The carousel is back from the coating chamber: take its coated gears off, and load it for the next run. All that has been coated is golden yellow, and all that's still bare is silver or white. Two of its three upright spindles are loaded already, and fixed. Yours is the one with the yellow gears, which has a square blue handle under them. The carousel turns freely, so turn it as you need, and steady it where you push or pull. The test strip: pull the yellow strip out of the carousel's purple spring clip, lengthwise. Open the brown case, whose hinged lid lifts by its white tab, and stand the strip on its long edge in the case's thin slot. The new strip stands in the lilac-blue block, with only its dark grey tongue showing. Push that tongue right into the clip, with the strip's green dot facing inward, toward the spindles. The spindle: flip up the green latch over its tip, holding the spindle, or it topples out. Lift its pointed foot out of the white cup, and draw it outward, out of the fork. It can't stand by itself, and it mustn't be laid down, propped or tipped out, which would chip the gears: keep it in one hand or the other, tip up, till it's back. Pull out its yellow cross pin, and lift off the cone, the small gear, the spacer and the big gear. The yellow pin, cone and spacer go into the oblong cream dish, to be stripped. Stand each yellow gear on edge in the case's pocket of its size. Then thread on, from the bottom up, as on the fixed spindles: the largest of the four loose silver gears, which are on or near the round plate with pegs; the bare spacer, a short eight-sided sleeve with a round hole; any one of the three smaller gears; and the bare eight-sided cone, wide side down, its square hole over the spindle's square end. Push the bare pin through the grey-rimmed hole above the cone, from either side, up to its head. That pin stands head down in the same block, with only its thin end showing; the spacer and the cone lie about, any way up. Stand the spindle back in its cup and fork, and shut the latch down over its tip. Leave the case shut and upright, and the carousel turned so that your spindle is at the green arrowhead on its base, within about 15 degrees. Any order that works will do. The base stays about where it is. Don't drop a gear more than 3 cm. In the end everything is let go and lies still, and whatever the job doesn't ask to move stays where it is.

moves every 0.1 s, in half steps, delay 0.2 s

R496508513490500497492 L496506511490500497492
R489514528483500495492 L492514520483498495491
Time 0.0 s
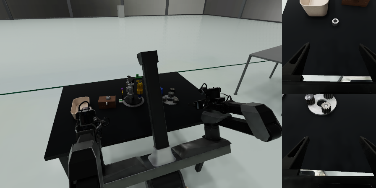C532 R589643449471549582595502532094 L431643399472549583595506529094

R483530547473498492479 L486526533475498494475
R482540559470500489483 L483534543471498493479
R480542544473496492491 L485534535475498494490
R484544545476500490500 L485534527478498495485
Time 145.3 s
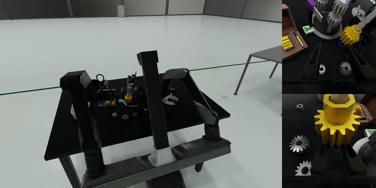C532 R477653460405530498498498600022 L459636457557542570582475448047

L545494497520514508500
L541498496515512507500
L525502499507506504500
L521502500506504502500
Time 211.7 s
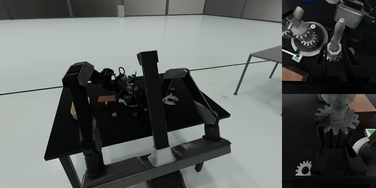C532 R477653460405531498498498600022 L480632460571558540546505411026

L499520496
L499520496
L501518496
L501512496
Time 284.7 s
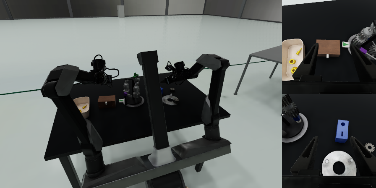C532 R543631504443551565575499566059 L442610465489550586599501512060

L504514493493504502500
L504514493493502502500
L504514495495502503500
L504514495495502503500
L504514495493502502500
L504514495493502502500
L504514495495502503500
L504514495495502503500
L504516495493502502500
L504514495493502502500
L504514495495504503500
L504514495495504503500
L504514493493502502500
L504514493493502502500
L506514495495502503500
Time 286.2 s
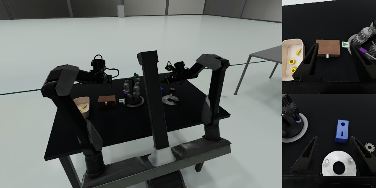C532 R543631504443551565575499566059 L442610465490550586599501511060

L504514495495502503500
L504514495493504502500
L506514495493504502500
L506514495495502503500
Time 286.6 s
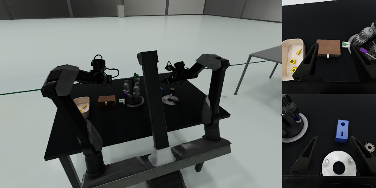C532 R543631504443551565575499566059 L441610465489550586599501512060

L504514495
L504516493493502502500
L504514493493502502500
L534516506491512503483
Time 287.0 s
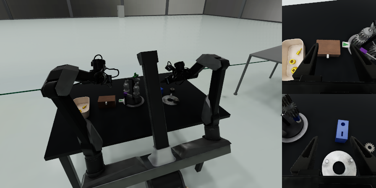C532 R543631504443551565575499566059 L441610465489550586599501512060

L562520517489520503483
L552522514489518503490
L557526513486518504472
L568524517486522504473
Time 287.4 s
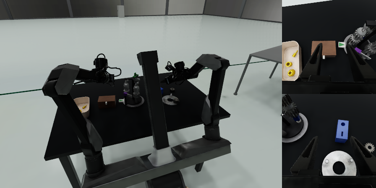C532 R543631504443551565575499566059 L447610467494551586600501506044

L581524521487526502486
L555526511489518503500
L555526511488518505483
L569524515486522504483
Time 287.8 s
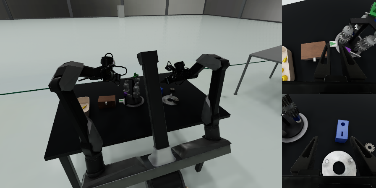C532 R543631504443551565575499566059 L459612472505555583600501493017

L582524519487526502500
L558526509488520505500
L556528509488518505500
L567526514486522504500
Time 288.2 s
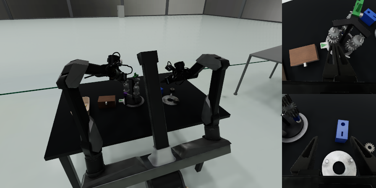C532 R543631504443551565575499566059 L469612475514558580598501483000

L578528520486526504500
L561550525488518505500
L541566531492510504500
L533558516492506504500
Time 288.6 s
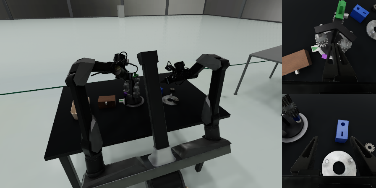C532 R543631504443551565575499566059 L480614479523562575596500471000

L530540503492502506500
L540526498494504505500
L551518499495504503500
L553518512494504505500
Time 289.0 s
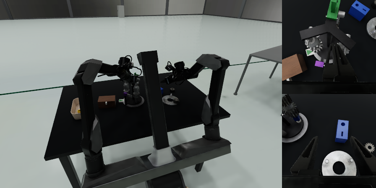C532 R543631504443551565575499566059 L486621483524563574595500469000

L561518521495508503500
L552520535496508501500
L538522541493506502500
L520522544494504505500
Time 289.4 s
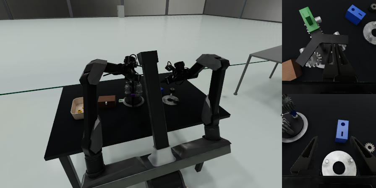C532 R543631504443551565575499566059 L493620488524563574595500469000

L507524544494502506500
L498526533494502506500
L497526524494502505500
L496524513494504505500
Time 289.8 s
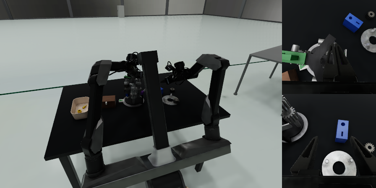C532 R543631504443551565575499566059 L496619497525562574595499469000

L495520509494504505500
L497518501494502505500
L501516496494502505500
L504498472494502505500
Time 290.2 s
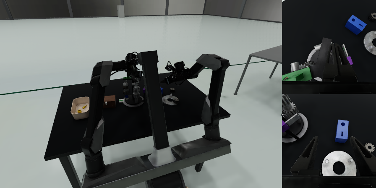C532 R543631504443551565575499566059 L495620501525563574595499468000

L504480453494502505500
L492444451497502501540
L478412462500502500540
L453414469502498501540
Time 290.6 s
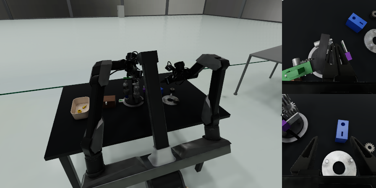C532 R543631504443551565575499566059 L495618498523564573595501469006

L439428468504496501529
L432470462502496501516
L430500462502496501505
L434516463501496503500
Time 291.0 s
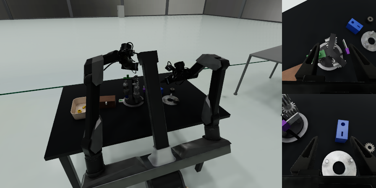C532 R543631504443551565575499566059 L486602492523561576596500471057

L436518463501496503500
L433520460501496503500
L435522461501496503500
L435522461501496503500
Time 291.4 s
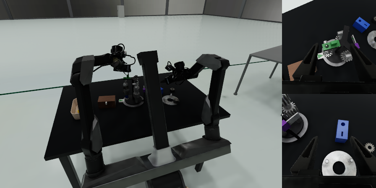C532 R543631504443551565575499566059 L473603487520559579597500475059

L432522462501496503500
L434522463501496503500
L434522463501494503500
L440524465499494502500
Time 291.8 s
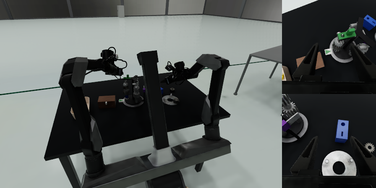C532 R543631504443551565575499566059 L460606482518555582598500479059

L447522467
L460520473497496503500
L467518479
L477520480497500501500
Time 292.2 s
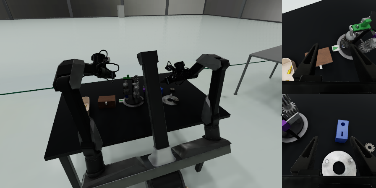C532 R543631504443551565575499566059 L449608477515553584598500483059

L478520483
L484520485496498501500
L485518487
L490518486
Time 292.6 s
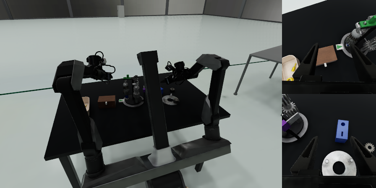C532 R543631504443551565575499566059 L444609475513551585599501484059

L488518486
L490518486496500501500
L493516489
L499516491
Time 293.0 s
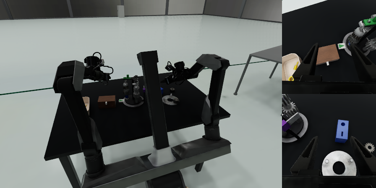C532 R543631504443551565575499566059 L441609473512551585599501485059

L502514494
L502516492
L504516493
L504516493
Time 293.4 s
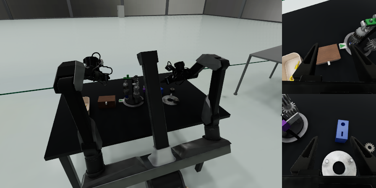C532 R543631504443551565575499566059 L440609473512550586599501486059

L504516495
L504514495
L504516493
L504516493
L504516493
L504516493
L504516495
L503510497
L501506498
L501506498
L503506499
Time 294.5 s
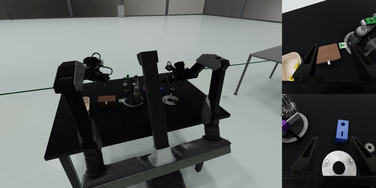C532 R543631504443551565575499566059 L440610473512551585599501486059

L503506499
L503506499
L501506498
L501508498
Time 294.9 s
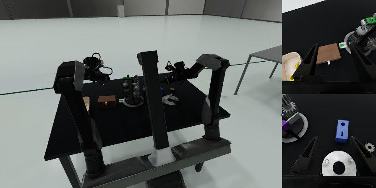C532 R543631504443551565575499566059 L440610473512551585599501486059

L501506498
L503506499
L503506499
L503506499
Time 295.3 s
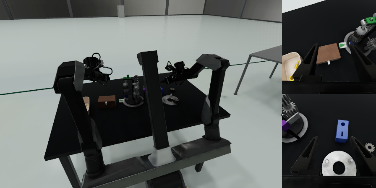C532 R543631504443551565575499566059 L440610473512551585599501486059

L501506498
L501506498
L501506498
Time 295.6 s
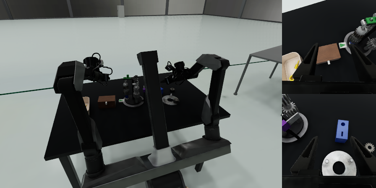C532 R543631504443551565575499566059 L440610473512551585599501486059

L503506499
L503506499
L503506499
L501506498
L501506498
L501504498
L503504499
L503504499
done
